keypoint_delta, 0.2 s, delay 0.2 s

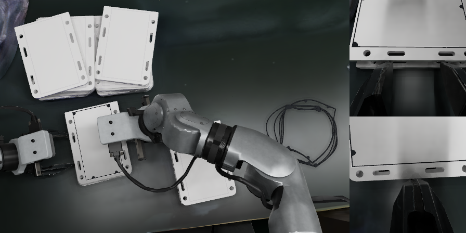R -89 838 96, -47 88 -11, -20 2 98, 0. L -209 838 68, 73 66 16, 23 -2 -97, 51. Camera 869, 0 99 16, 100 0 0

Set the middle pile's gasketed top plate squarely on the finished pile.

R494509499500499499499499499 L495510500498501503500501495
